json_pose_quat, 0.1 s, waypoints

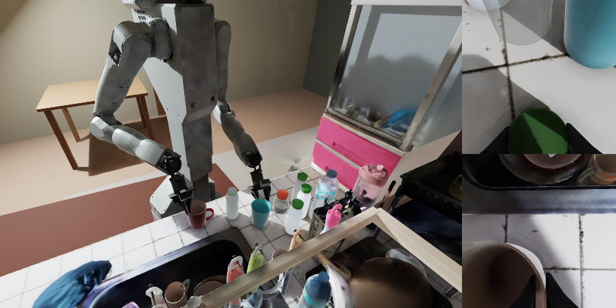R 386 -299 98, 52 -10 -85, -28 -96 -5, 8. L 521 35 15, 65 -32 -69, -45 -89 -1, 43. Base. Camera 968 -604 822, -60 57 -56, 69 73 0
{"right": {"position": [0.386, -0.299, 0.098], "rotation": [0.013, 0.951, -0.143, 0.273], "gripper": 0.008}, "left": {"position": [0.521, 0.035, 0.015], "rotation": [0.087, 0.892, -0.217, 0.387], "gripper": 0.043}, "base": [0.000, 0.000, 0.000]}

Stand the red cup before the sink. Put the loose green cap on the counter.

{"right": {"position": [0.386, -0.299, 0.092], "rotation": [0.006, 0.948, -0.147, 0.281], "gripper": 0.000}, "left": {"position": [0.521, 0.034, 0.012], "rotation": [0.087, 0.892, -0.218, 0.385], "gripper": 0.000}}
